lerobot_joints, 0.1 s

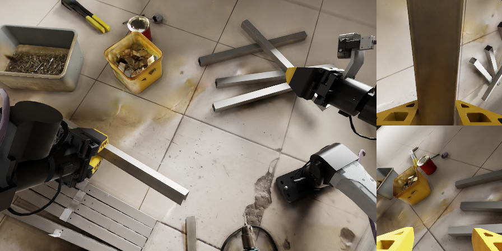R joints 6 20 39 -42 -11 28, 199 -347 257, 88 29 -37, 7 -86 -50, 46. L joints -55 81 69 -41 4 -97, 206 86 191, 29 -52 -80, 56 -59 59, 23. Camera 0 -12 683, 36 -17 -92, -36 -93 3
{"right_j1.pos": 5.6, "right_j2.pos": 20.1, "right_j3.pos": 39.4, "right_j4.pos": -41.7, "right_j5.pos": -11.2, "right_j6.pos": 27.9, "right_grip.pos": 49, "left_j1.pos": -55.2, "left_j2.pos": 81.1, "left_j3.pos": 68.7, "left_j4.pos": -41.0, "left_j5.pos": 3.9, "left_j6.pos": -97.1, "left_grip.pos": 24}

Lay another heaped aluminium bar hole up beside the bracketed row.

{"right_j1.pos": -11.7, "right_j2.pos": 32.3, "right_j3.pos": 42.0, "right_j4.pos": -47.3, "right_j5.pos": -21.3, "right_j6.pos": -1.5, "right_grip.pos": 49, "left_j1.pos": -51.8, "left_j2.pos": 94.3, "left_j3.pos": 78.2, "left_j4.pos": -55.0, "left_j5.pos": 2.3, "left_j6.pos": -94.7, "left_grip.pos": 0}
